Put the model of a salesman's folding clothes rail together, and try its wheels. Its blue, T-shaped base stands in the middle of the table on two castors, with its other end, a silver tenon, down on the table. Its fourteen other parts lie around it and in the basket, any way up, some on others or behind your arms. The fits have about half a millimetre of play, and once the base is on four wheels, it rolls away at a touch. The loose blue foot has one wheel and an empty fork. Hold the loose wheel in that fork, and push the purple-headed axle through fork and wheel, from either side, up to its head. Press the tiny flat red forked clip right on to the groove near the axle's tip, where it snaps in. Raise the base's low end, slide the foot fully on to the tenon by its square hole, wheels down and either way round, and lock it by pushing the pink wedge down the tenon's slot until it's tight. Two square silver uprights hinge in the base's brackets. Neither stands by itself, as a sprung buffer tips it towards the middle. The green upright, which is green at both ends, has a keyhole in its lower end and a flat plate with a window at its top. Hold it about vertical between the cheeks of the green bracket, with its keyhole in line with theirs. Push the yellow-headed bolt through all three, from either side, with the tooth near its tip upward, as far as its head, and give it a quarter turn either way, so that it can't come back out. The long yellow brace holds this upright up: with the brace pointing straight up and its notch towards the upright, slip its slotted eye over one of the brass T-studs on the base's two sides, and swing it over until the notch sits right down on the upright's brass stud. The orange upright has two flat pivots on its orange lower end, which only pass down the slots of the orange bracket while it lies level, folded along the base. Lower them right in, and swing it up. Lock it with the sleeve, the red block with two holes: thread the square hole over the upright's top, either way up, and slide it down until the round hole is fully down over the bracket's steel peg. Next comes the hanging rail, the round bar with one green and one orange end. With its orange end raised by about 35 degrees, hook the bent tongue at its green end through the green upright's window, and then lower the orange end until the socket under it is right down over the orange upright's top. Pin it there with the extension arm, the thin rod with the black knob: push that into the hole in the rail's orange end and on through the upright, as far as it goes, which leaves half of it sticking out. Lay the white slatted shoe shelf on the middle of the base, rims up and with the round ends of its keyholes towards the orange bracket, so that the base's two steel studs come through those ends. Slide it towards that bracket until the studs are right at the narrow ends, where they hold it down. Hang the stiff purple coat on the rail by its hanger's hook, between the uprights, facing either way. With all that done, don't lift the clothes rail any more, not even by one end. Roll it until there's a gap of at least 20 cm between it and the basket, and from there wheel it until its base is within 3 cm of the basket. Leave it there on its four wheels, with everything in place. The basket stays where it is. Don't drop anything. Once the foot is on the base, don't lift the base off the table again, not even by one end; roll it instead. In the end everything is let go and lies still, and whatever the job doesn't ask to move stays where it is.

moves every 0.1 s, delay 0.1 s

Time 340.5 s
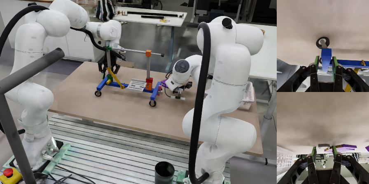C534 R565708569511576564401500517048e582583455 L453696573484586452596501471038e402589516

hold
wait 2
R500499500500500500460 L500500500500500500462
R500499500500500500460 L500499500500500500462
R500500500500500500460 L500500500500500500466
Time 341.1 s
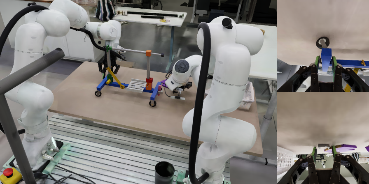C534 R565708569511576564401500517041e582583455 L453696573485587452596501471030e402589516

R500500500499500500464 L500500500500500500474
R500500500499500500468 L500501500499500500477
R500500500500500500468 L500501500499500500477
R500501499500500500468 L500501500500500500477
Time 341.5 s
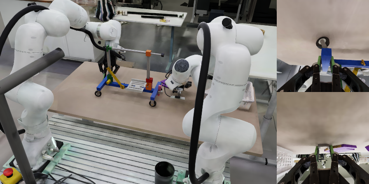C534 R565708569512576564401501517032e582583455 L453696573485586452596501471023e402589515

hold
hold
hold
R500487500
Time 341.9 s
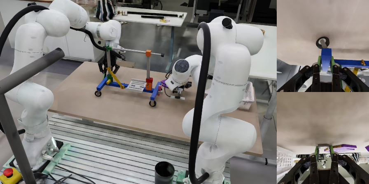C534 R565708569512576564401500517032e582583454 L453696573485586452596501471023e402589516

R500473500
R500453499
R500448497
R500467497
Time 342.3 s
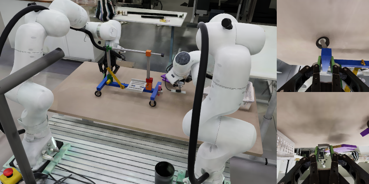C534 R565695570511576564401500517032e579580447 L453696573485586452596501471023e402589516

R499472498
R499480500499500501490
R500463501
R499474497
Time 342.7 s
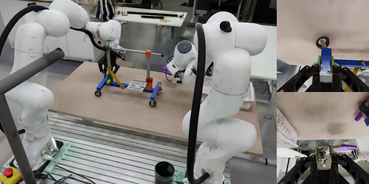C534 R565682570511576563402500517032e575577436 L453696573485586452596501471023e402589516

R499462498499501500490
R499452499
R499439499499501501490
R498441497
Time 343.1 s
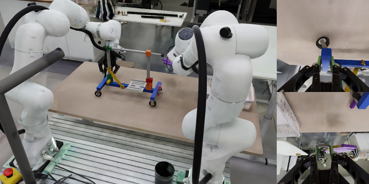C534 R565665570512577563402500518032e572575425 L453696573485586452596501471023e402589516

R497446499496503502490
R494446501495505503490
R485456500491509506490
R481469499489512508490
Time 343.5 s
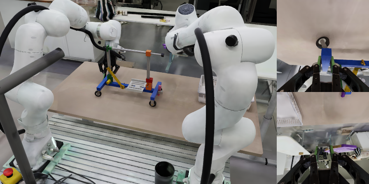C534 R563642569512581558403497525032e571575417 L453696573485586452596501471023e402589516

R479484501488513508490
R479489503489513508490
R480496501489513508490
R480497501489513509490
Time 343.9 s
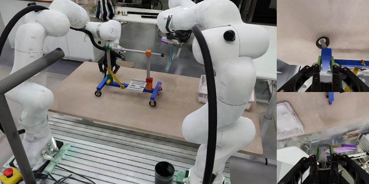C534 R555636568511591541411491544032e571575424 L453696573485586452596501471023e402589516

R479497501488514509490
R479497501488514508490
R479497501489513508490
R479497501489513508490
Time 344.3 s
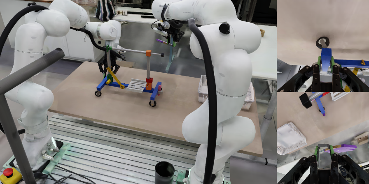C534 R546636568505597523423490563032e571577436 L453696573485586452596501471023e402589516

R489497501493508505490
R489496501494506504490
R488498499494508505490
R486497500493508505490
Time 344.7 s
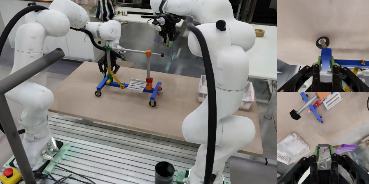C534 R541636568499599511432491573032e571579444 L453696573485586452596501471023e402589516

R493498503496505502490
R494498501497504502490
R493497499497505502490
R492497499496505503490
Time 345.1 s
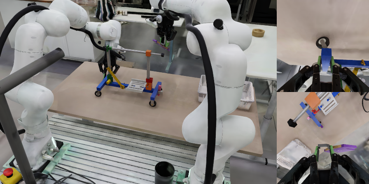C534 R537636568495600504439494579032e571581450 L453696573485586452596501471023e402589516

R493498501496505503490
R492498501496505503490
R494497500497504502490
R497498500
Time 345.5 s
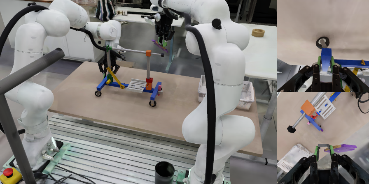C534 R534636568491600499444496583032e571583453 L453696573485586452596501471023e402589516

R499498500
hold
hold
hold
hold
